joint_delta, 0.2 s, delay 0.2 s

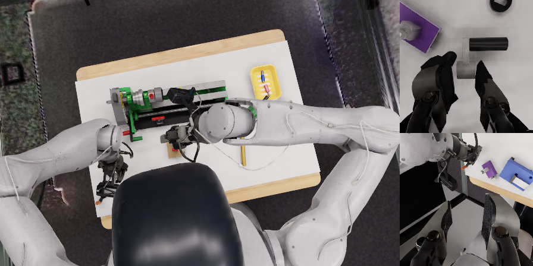R joints 1 -40 -8 -123 68 40 13, 309 8 299, 7 67 -74, -5 -74 -67, 34. L joints 7 -62 38 -81 154 -27 57, 262 221 41, -40 11 -91, 30 95 -1, 19. Camera 155 -49 1361, 14 -3 -99, -20 -98 0

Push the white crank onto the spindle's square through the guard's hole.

R495495500500504501486492 L495511488506474506514481
